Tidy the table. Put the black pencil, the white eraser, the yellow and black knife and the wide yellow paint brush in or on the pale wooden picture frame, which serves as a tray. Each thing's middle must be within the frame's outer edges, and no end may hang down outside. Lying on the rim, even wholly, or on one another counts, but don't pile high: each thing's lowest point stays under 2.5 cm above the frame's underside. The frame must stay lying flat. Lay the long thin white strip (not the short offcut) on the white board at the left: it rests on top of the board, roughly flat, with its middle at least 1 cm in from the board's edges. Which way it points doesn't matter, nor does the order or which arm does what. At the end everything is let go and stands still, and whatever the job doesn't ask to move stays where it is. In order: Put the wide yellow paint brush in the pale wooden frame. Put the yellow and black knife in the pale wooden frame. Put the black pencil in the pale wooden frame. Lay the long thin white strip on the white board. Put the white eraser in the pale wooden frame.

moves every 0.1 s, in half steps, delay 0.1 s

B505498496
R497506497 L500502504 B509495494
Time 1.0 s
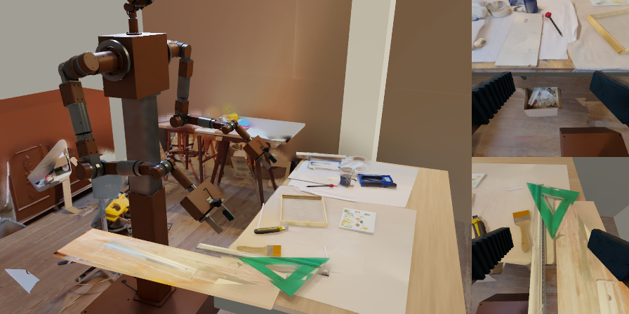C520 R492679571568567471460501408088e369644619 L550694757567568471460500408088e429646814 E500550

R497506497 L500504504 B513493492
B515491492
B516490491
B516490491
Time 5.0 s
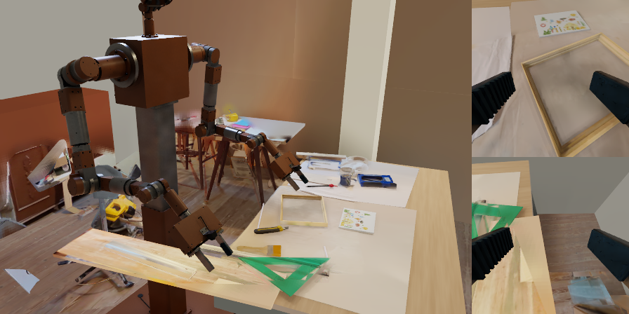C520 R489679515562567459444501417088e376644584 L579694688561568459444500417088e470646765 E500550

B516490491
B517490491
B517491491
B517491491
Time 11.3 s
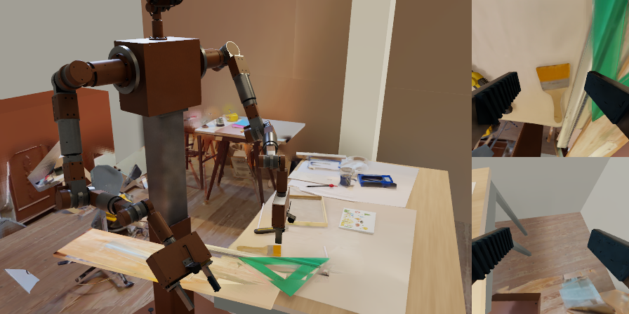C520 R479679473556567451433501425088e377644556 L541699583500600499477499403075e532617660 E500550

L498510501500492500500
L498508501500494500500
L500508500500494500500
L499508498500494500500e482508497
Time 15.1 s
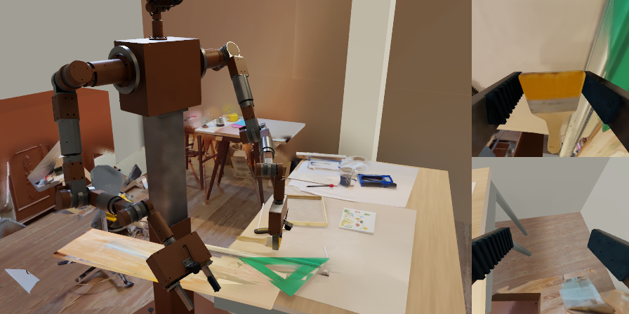C520 R479679473556567451433501425088e377644556 L539705583499600500470500405064e528619659 E500550

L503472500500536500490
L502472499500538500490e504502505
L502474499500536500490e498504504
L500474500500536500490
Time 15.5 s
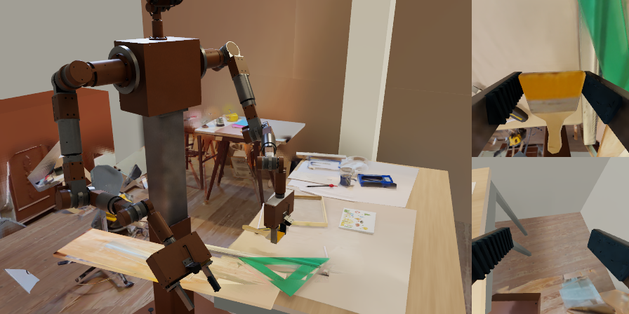C520 R479679473556567451433501425088e377644556 L540699583500600501443500418064e531618660 E500550

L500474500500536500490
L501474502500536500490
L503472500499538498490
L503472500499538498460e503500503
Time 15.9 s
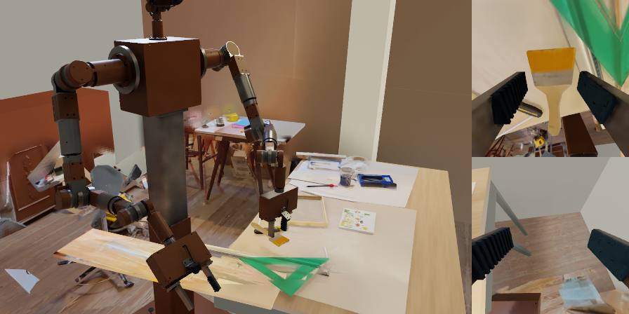C520 R479679473556567451433501425088e377644556 L539693583499600501423500437052e533617660 E500550

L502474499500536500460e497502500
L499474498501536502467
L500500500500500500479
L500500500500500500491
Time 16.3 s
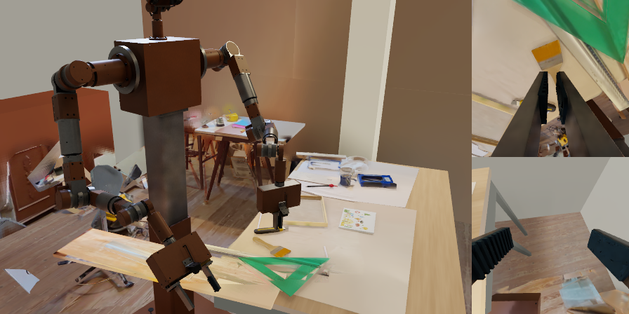C520 R479679473556567451433501425088e377644556 L540688583500600501410500456004e534616660 E500550

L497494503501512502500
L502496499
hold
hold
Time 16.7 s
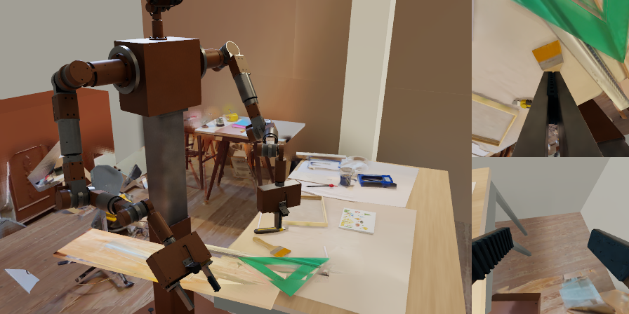C520 R479679473556567451433501425088e377644556 L539688583499600501409500459000e534616660 E500550

L500510500500494500540
L498522501500490500540
L498526501500488500540
L498528501500486500540
L498526501500488500540e476514500
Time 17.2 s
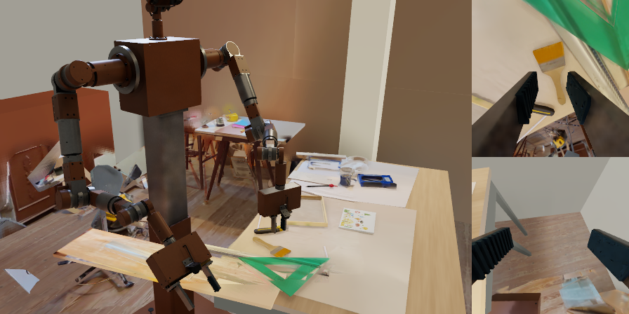C520 R479679473556567451433501425088e377644556 L540692583500600501412500452039e533617660 E500550

L498526501500488500533e475514498
L493526501500486500521
L498524501500488500508
L498526501500488500500
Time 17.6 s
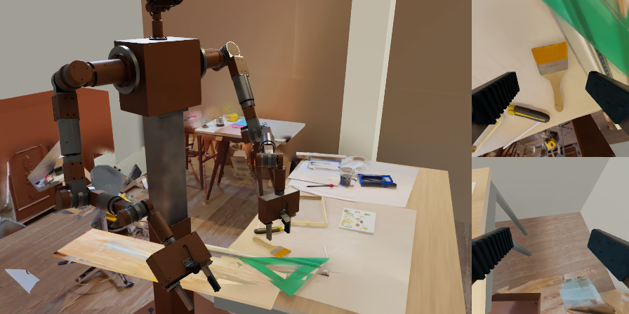C520 R479679473556567451433501425088e377644556 L540697583500600500417500444078e529619660 E500550

L498526501500486500500
L497526500500488500500
L498526501500488500500
L498526501500488500500
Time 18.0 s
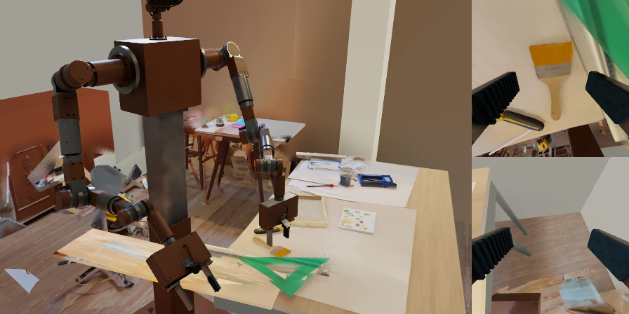C520 R479679473556567451433501425088e377644556 L540703583500600500423500436078e527620660 E500550

L498526501501486502500
L498524501501492502500
L500526500
L500526500
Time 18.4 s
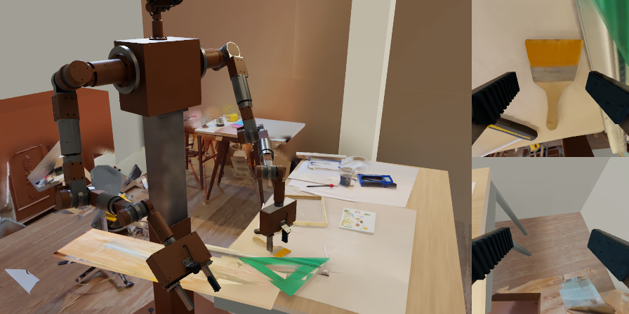C520 R479679473556567451433501425088e377644556 L539709583499600501428500430078e525620658 E500550

L498526501
L498518501
L500512500
L500506500500498500460
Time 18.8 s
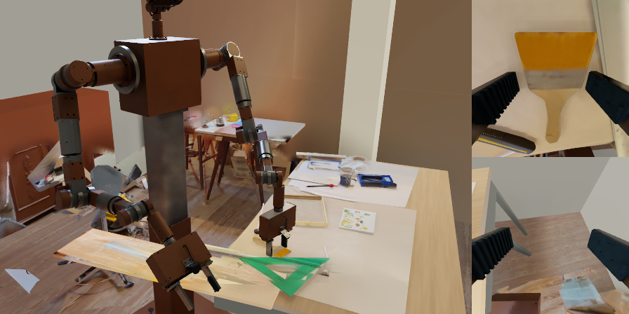C520 R479679473556567451433501425088e377644556 L539714584499600501428500430078e524619657 E500550

L500500500500498500460
L500500500500500500460
L500500500500500500460
L500500500500500500460
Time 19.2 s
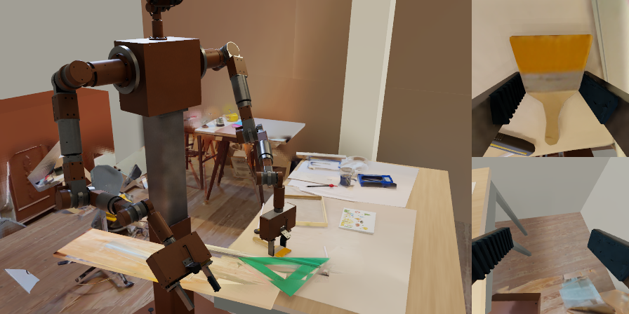C520 R479679473556567451433501425088e377644556 L539714583499600501429500430060e524619657 E500550

L500500500500500500460
L500488500
L500476500
L500474500
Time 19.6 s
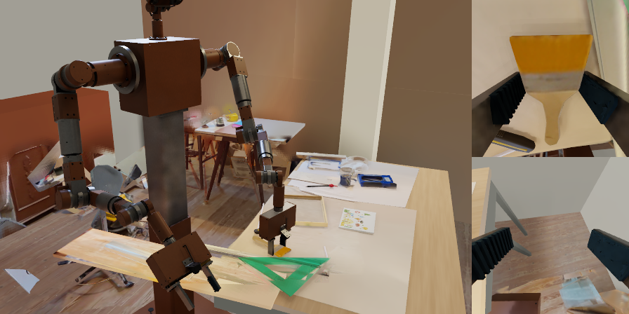C520 R479679473556567451433501425088e377644556 L539712583499600501429500430060e524619657 E500550

L500474500
L500474500500510500490
L500474500500520500490
L502474499499522498490
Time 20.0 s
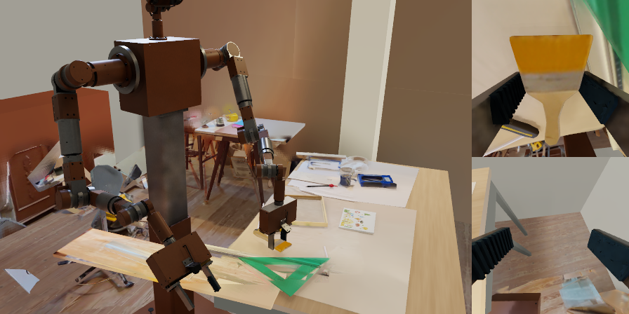C520 R479679473556567451433501425088e377644556 L539706583499600501425500433060e526620659 E500550

L502474499499522498490
L501474502500522500490
L503474500500522500490
L502472499500524500490
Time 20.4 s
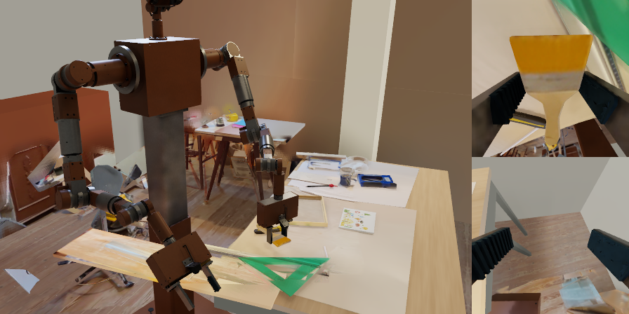C520 R479679473556567451433501425088e377644556 L539701584499600501415500447060e528619660 E500550

L502472499500522500490
L502472499500522500490
L500474500500522500490
L503484500500512500490
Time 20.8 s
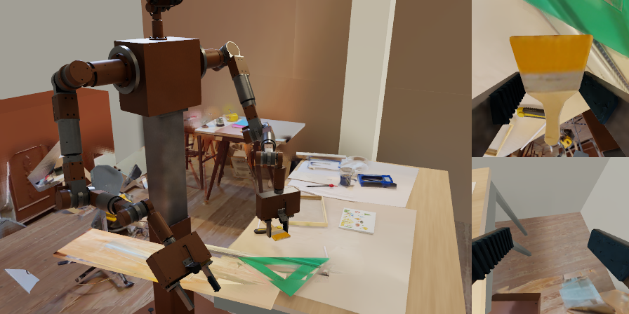C520 R479679473556567451433501425088e377644556 L539695583499600501407500463060e531618661 E500550

L503496500e493506501
Le490506501
hold
hold
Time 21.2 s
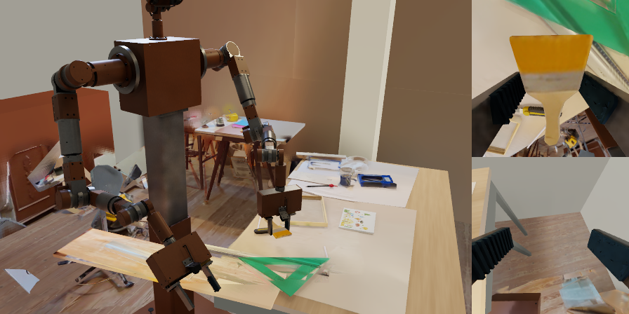C520 R479679473556567451433501425088e377644556 L540693583500600501406500466060e531618661 E500550

hold
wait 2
L506506513498502501490e505510515
L522522550500506506490e513528549
L546536597499512508490e522546590
